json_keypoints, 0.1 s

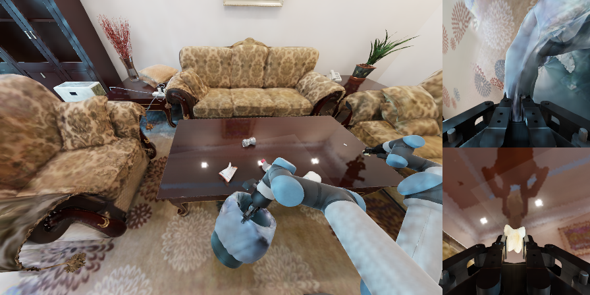R 814 -769 543, 46 -19 -87, 38 92 0, 18. L 359 294 677, -41 48 -77, 49 -60 -63, 6. Camera 208 405 1285, 69 -4 -72, -5 -100 1
{"right": {"points": [759.2, -746.4, 647.6, 806.9, -786.2, 543.2, 821.3, -751.4, 543.4]}, "left": {"points": [408.1, 235.5, 769.6, 365.5, 286.0, 668.6, 352.8, 301.3, 684.8]}}

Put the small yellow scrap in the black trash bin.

{"right": {"points": [753.5, -744.5, 676.0, 804.6, -776.0, 571.6, 812.2, -757.5, 571.7]}, "left": {"points": [408.0, 235.4, 769.2, 363.9, 287.7, 670.1, 354.1, 299.6, 682.8]}}
